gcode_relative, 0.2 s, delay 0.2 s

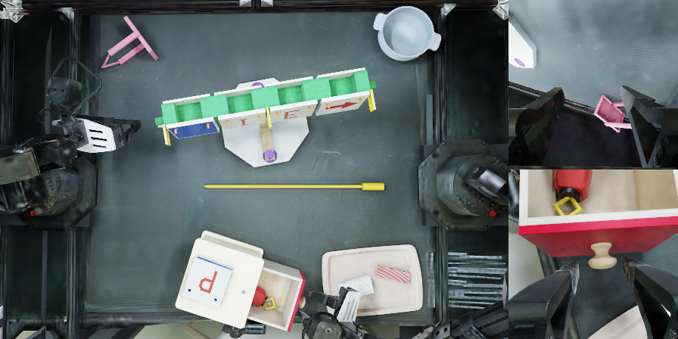R -259 -109 58, 22 67 -71, 95 -32 0, 39. L 135 279 103, 46 -41 -78, 16 91 -38, 62. Camera 4 -9 862, 4 1 -100, 0 -100 -1

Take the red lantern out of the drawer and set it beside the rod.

T1 G91 G1 X-5.5 Y-21.9 Z20.1 A0.0 B-0.1 C-0.3 S39.8
